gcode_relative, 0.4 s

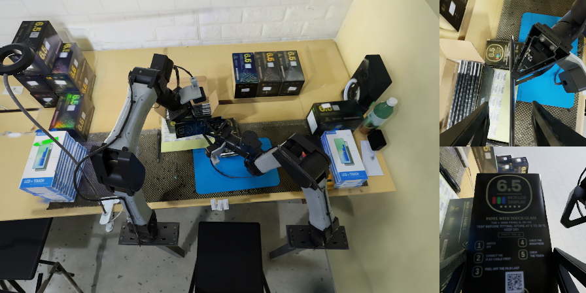R 360 104 139, 50 87 5, 5 -9 100, 91. L 362 151 235, 16 -51 -84, -95 -30 1, 46. Camera -139 45 948, 47 1 -89, 2 -100 0

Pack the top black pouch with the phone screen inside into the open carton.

T1 G91 G1 X-3.8 Y-2.1 Z-11.2 A-0.6 B2.8 C0.3 S77.7
T2 G91 G1 X0.0 Y0.0 Z0.0 A0.0 B0.0 C0.0 S45.7
